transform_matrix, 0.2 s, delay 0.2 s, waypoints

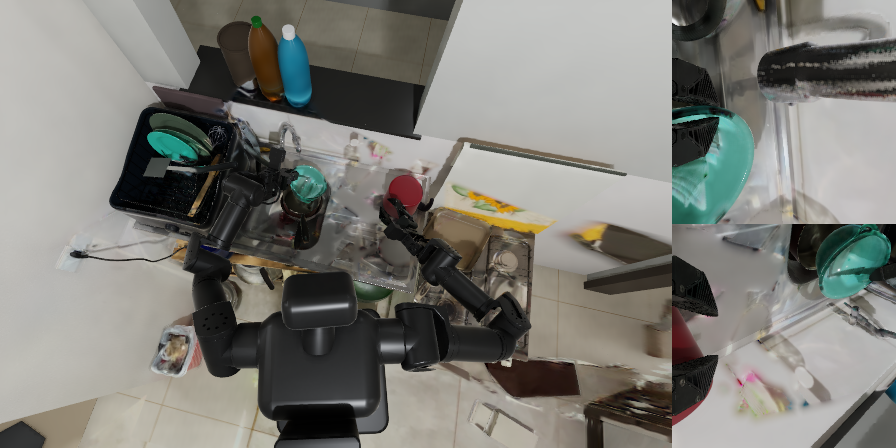R 491 -245 259, 84 36 -41, 55 -58 61, 39. L 656 121 234, 60 -28 -75, -39 -92 4, 10. Camera 20 -44 1450, 32 0 -95, -3 -100 -1
right matrix: 0.022 0.545 0.838 0.491 0.733 -0.579 0.357 -0.245 0.680 0.606 -0.412 0.259; gripper: 0.039
left matrix: 0.701 -0.387 0.599 0.656 -0.269 -0.921 -0.280 0.121 0.660 0.035 -0.750 0.234; gripper: 0.010

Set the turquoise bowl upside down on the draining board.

right matrix: -0.136 0.498 0.856 0.495 0.862 -0.367 0.350 -0.201 0.489 0.786 -0.379 0.245; gripper: 0.040
left matrix: 0.654 -0.440 0.615 0.658 -0.404 -0.891 -0.208 0.082 0.639 -0.113 -0.761 0.259; gripper: 0.000
